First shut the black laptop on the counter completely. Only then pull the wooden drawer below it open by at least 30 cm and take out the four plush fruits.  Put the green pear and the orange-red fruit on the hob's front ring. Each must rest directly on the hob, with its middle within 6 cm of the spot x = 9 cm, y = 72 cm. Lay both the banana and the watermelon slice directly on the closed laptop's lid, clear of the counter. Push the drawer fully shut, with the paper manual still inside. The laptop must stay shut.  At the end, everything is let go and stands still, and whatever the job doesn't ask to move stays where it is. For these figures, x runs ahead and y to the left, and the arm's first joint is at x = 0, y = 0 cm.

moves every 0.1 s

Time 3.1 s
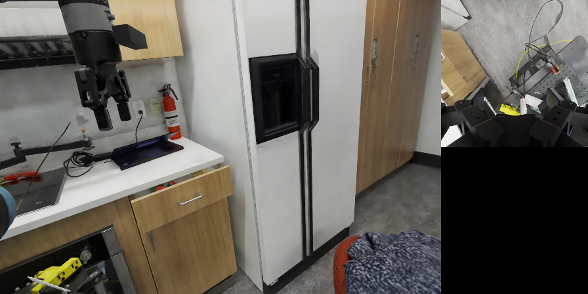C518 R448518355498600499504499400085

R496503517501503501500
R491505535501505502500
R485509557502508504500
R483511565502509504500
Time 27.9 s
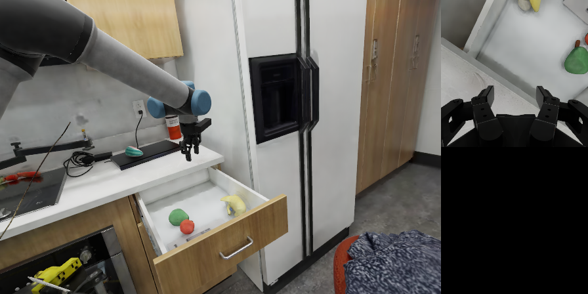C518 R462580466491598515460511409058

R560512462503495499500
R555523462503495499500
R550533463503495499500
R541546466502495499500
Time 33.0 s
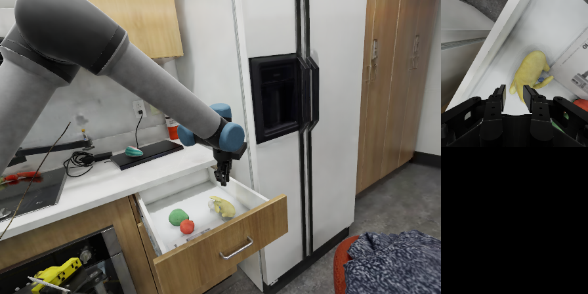C518 R492602442494599515458511410032

R499530481493517502540
R499531480492517502540
R499530480492517502536
R499529479492517501524
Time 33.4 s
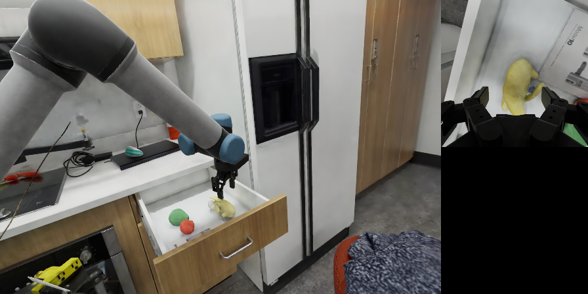C518 R492611435495600507440503420077

R498521486495511501513
R498512492497504501500
R498506497
R498505498
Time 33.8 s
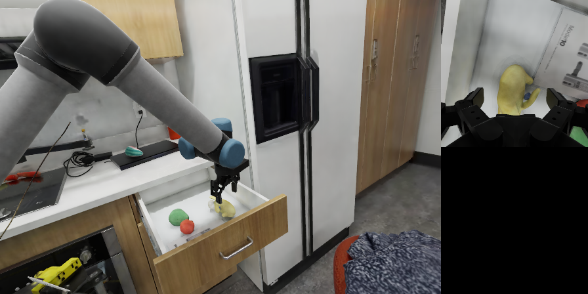C518 R492614433495600505435500424085

R499505498
R499505498
R499504499
R499502499
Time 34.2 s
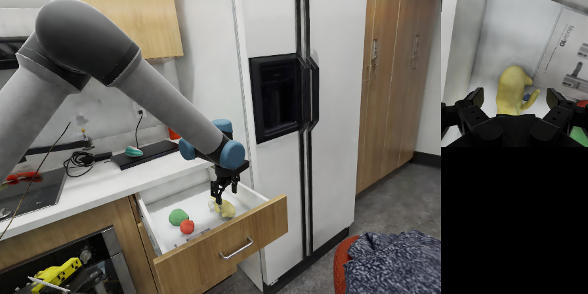C518 R492615433495600504435500424085

hold
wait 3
R500514500
R500528500
R500534500
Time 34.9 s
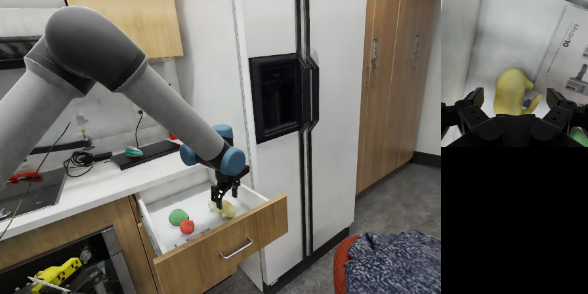C518 R492621432495600504435499424085

R500530501
R501524501
R501521501
R501512501500500500460
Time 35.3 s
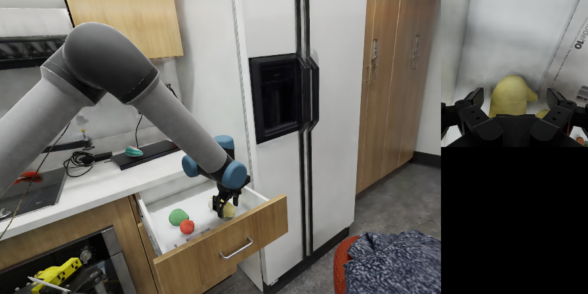C518 R491630432494600504435499424084

R501506501500500500460
R501501501500500500460
R501501501501500500460
R501500501501500500460
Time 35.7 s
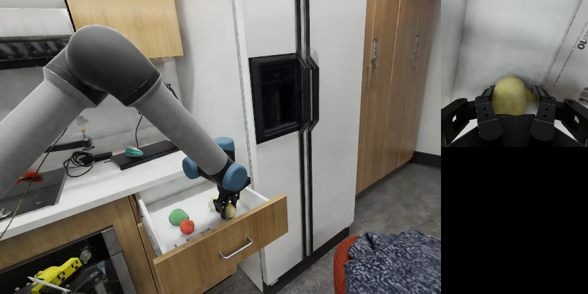C518 R492631432494600504435500424051

R501499501500500500460
R500488500500500500460
R501477501500500500460
R500466501
